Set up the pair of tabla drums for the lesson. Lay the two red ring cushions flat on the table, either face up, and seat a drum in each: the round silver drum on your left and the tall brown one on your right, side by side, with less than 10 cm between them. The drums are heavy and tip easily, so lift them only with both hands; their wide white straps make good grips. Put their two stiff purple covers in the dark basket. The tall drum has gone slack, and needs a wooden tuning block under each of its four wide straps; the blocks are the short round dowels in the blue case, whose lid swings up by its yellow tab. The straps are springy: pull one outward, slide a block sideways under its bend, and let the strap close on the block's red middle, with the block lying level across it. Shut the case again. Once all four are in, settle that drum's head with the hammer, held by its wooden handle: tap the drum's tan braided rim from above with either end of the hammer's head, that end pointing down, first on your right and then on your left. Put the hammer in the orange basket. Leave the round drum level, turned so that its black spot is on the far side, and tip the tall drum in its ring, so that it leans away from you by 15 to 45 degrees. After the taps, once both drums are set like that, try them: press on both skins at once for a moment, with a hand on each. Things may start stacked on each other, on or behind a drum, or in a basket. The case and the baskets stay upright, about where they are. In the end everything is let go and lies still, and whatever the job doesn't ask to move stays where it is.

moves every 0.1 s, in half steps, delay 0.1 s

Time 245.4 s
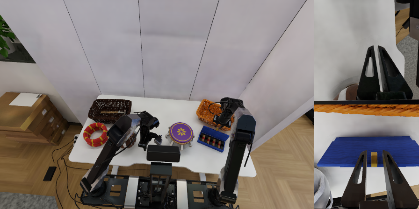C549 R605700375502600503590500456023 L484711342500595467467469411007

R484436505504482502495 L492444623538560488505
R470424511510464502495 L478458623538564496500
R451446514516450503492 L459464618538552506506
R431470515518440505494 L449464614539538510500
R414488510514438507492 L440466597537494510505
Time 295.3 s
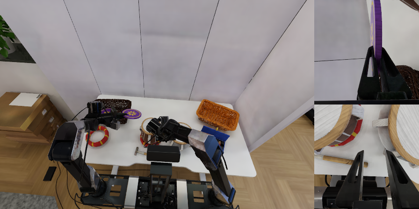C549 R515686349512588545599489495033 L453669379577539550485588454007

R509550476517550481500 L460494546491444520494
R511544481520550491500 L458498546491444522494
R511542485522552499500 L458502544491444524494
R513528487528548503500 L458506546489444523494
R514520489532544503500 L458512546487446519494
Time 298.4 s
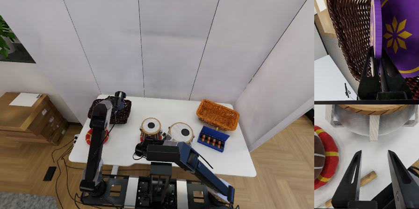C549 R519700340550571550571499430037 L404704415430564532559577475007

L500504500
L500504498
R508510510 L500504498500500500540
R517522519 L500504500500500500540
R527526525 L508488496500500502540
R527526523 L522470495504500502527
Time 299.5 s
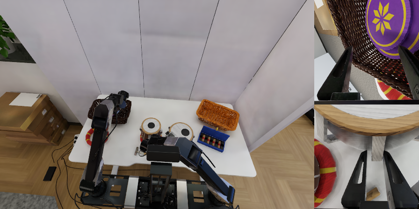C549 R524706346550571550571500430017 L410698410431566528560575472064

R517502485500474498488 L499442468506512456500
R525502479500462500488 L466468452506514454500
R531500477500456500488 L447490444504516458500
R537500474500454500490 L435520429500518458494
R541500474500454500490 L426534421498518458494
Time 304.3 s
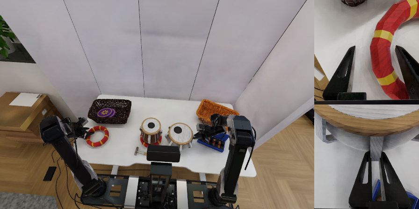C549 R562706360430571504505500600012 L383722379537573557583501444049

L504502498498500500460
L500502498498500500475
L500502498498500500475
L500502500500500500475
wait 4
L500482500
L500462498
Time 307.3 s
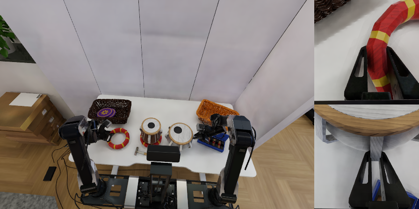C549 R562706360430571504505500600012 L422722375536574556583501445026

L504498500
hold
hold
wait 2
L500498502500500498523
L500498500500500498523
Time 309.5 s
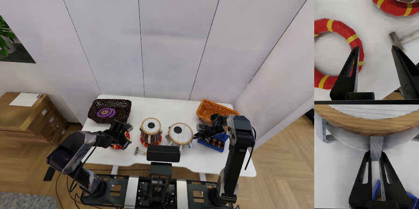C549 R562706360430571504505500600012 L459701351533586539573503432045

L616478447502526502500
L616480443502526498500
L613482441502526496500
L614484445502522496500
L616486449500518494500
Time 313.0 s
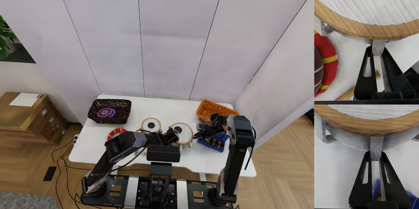C549 R562706360431572503505500600012 L523706346537586534567500426012

R500428446502512502490 L494432466502512500490
R502434418502518502490 L494434446500518500490
R502442404502520504490 L491444438500522500490
R497448398500520504490 L487448433500522500490
R489448400500520504490 L483446435500520500490
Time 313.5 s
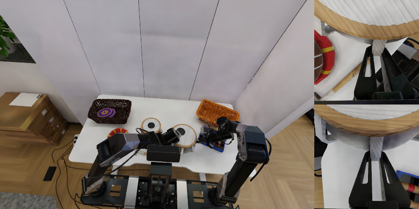C549 R563693345432572512518501598012 L522694336542586528557499418012

R474446407502518504490 L469446437500518502490
R462446414502516502490 L459446442502516500490
R445450426502510502490 L442450449502512500490
R433454439502504502490 L430452453502510502490
R426458449 L422454462502508502490
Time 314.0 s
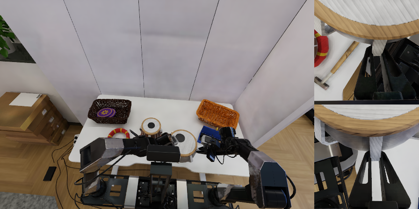C549 R556682327435572523534501594012 L514683323545586523547499412012

R422460458504496502490 L420458466
R418462462504496502490 L417460470
R416462464504496502490 L417462470500504500490
R414462468504496502490 L415464476500506500490
R413464472504496504490 L413464482502508500490
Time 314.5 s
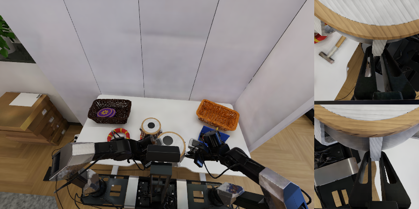C549 R537674318436573525537502593012 L495675316545587521544499410012

R409468476504498504490 L407468490502508500490
R407472478504500502490 L406472494502508500490
R405474482504500502490 L404478500502508500490
R405478486502502502490 L404480504500508500490
R406482492502504502490 L404484512500508500490
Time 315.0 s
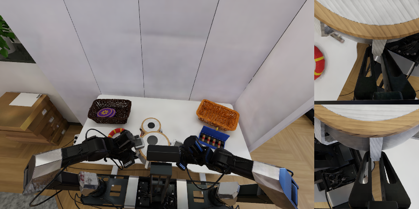C549 R516669314437572528542501591012 L474669315546587519537501407012

R406484498502506502490 L405488518500508498490
R406488504502508502490 L405492522500508498490
R406492506502510502490 L405496526500506500490
R411498514502510502490 L409500534500502500490
R413502520502510500490 L414506540498502500490
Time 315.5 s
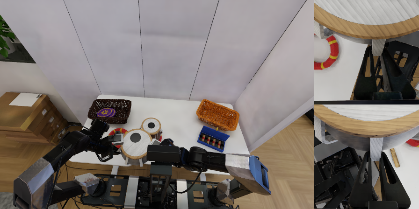C549 R493668315439572534549500587012 L452668320548587513524502403012

R419508532502510500490 L418512548496500500490
R424514538502508502490 L422518552496500498490
R432522543502508502490 L430524555496500498490
R436524549502508502490 L437528559496498498490
R444528555502506500490 L445530563498500498490
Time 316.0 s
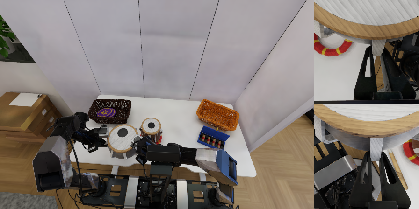C549 R474673323442572539556500583012 L433673331548587510517501401012

R449530558502504500490 L449534564
R453532560502504502490 L451536564498500498490
R453534558500504502490 L451536562
R451532556500510500490 L451534568498506498490
R449530556502514500490 L453534574498512498490
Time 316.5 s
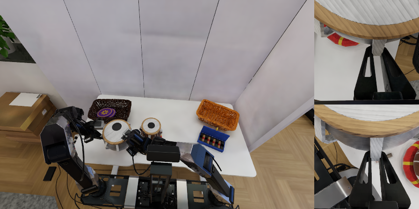C549 R461683337444572541560500580012 L420683347548587507513501401012

R450526544502526500490 L460530580500522498490
R451520532502534500490 L466524582498532498490
R467534518502526500490 L479538557498524498490
R481552513502516500490 L490554537500514498490
R496546502500506498490 L498548510
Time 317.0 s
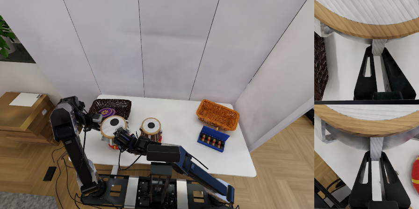C549 R450693346453571553575500566012 L412693365549587497493501400012

R502534500 L500536500
R506520498 L504522496
R506512498 L504514496
R504508494 L502508494
R504506494 L502504494
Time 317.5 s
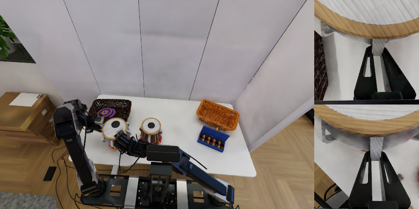C549 R449700347454571554576500565012 L412699366550587498492502400012

R504504496 L502504496
R504504496 L502504496
R504504496 L502504496
R504504494 L502504496
R504502496 L502504496
R504502498 L502504496
R504502498 L502504496
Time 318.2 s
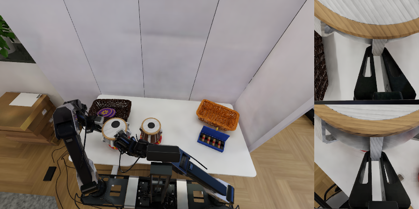C549 R449700347454570554576500565012 L412699366550587498492503400012

L502504496
R502500498500500500522 L500504496496500500523
R502500498500500500522 L500504496496500500523
R502502500500500498517 L502502496498500498517
R500504500 L502496496
R511496485 L484484499
R523488473 L466474502
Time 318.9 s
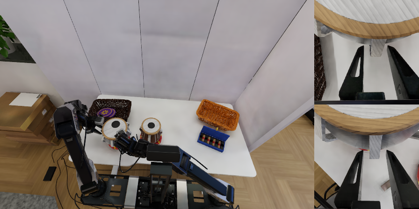C549 R450699347455571554577500564033 L412700366550586496491501400033

R542468456 L446454506500496502500
R549452444500500502500 L436440507498494504500
R576452456488508505500 L466430498499478520500
R599460475476514505500 L497428488498460536500
R618476503472520503500 L539434476502458538500
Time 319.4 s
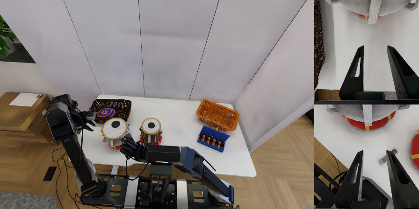C549 R463692336455573551579505561033 L402689365542591498504496400033

R627488522470526501500 L559448473506460534500
R629498528472528499500 L568470465505462526500
R627502528476530497500 L572480463505462522500
R627504528480530495500 L580486460505464516500
R625508528484530493500 L586490460505468512500
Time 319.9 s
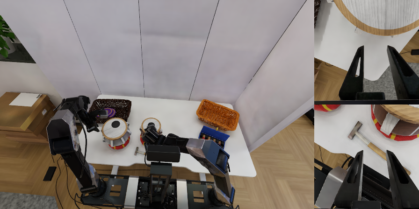C549 R493690341465584541590518540033 L415680358516598510545502411033

R626510530486532491500 L592496456504474510500
R626512530488530491500 L600500453502480508500
R624514530490530490495 L608502451502486508500
R626516530488532491495 L612504451502488508500
R623518528486532493500 L616508457506488506500
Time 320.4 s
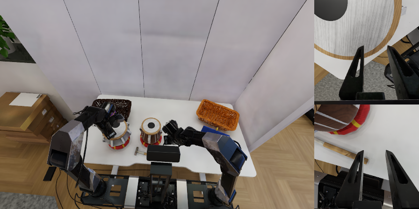C549 R523693348482591538598514513030 L438680348504599514567508427033

R623518526488532493500 L617510465508488506500
R625518526488532495500 L616516487514480501500
R625518526486532495500 L619522509518470497500
R625518528486534495500 L615522523524462489500
R621520528486534495500 L613522529525458483500
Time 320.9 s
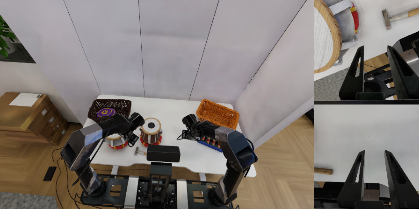C549 R553698355496595531598509485028 L465683345498596526585516449033

R620526533488534495500 L603514513525458477500
R620530537488534493500 L596508498525460473500
R604542533490528492500 L572502489519472477500
R587556530492522494500 L551498488513484483500
R553554522494512496500 L526498493508492492500
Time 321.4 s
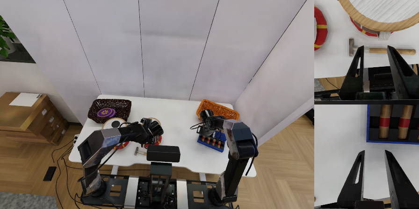C549 R580705363507597521592502460028 L486686347503589545599504485033

R529548513496506498500 L512498495
R510526504 L504498500
R502512500
hold
hold
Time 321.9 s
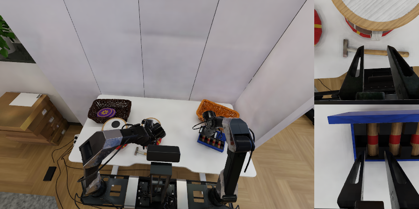C549 R585712365509598519590500456028 L488686347504588547599503487033

hold
R502520504 L504508506
R502538506 L505518514500502502500
R502554502 L503530520
R504556502496498500500 L501536522
R504544502 L499526522498498504500
R504532502 L497514520
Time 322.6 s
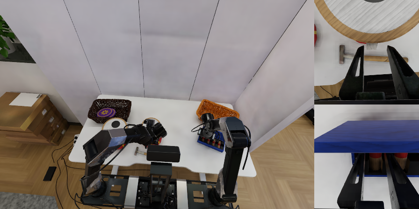C549 R585721367509598520590500457028 L490690350504588548599503486033

R502516500500500500481 L497506512500500502467
R502506498500500500481 L496502506500500500467
R502502498498500500490 L498500502498500500482
R502502498498500500493 L500500504500500500487
R502502498500500500493 L500500502498500500487
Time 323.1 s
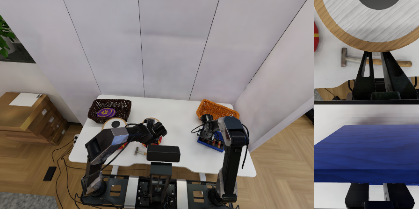C549 R585724367509598520590500457017 L490691352502588548599505486015

R502502496498500500493 L500500502500500500487
R504486502 L498500494
R504470506 L497500484
R502446504 L497500480
R500426506504498498490 L495502476
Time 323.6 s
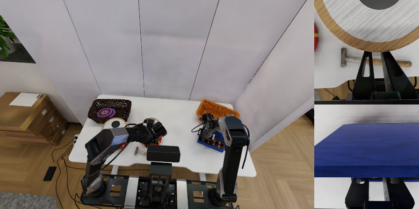C549 R586721367509598517590499457017 L490691351503588548599505486015

R478428491513482479490 L495502482
R455442478520468463490 L495502488
R428470463520458459490 L498502492
R428490461522456459490 L498502492
R420500464524454459490 L498502492
